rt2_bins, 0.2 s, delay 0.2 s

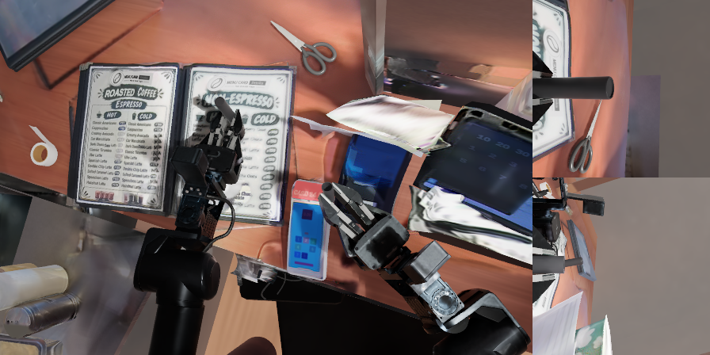R 329 0 166, 81 59 5, 57 -76 -30, 17. L 505 174 70, 89 -29 -34, -31 -95 0, 18. Camera 291 -59 871, 11 22 -97, -12 -97 -23

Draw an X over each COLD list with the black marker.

0 128 128 128 128 128 128 254 118 125 128 128 128 129 255
